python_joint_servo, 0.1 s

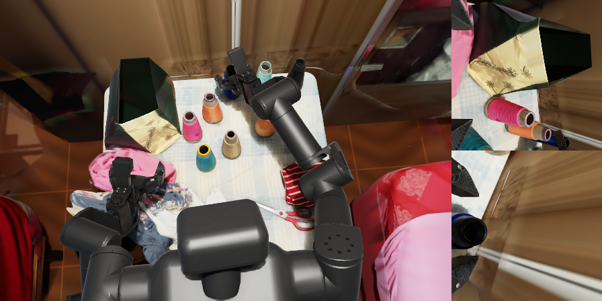R joints -48 -14 37 -69 -42 51 -9, 688 -66 147, 67 28 -69, 39 -92 0, 79. L joints 23 17 16 -160 47 80 20, 363 223 230, 78 -12 -62, -16 -99 0, 108. Camera 27 -20 1331, 30 -1 -95, -7 -100 -1
right.servo_j([-0.835, -0.247, 0.648, -1.202, -0.727, 0.897, -0.161])
right.gripper.move(0.079)
left.servo_j([0.402, 0.303, 0.282, -2.790, 0.825, 1.397, 0.348])
left.gripper.move(0.108)

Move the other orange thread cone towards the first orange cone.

right.servo_j([-0.856, -0.307, 0.653, -1.318, -0.844, 0.985, -0.241])
right.gripper.move(0.080)
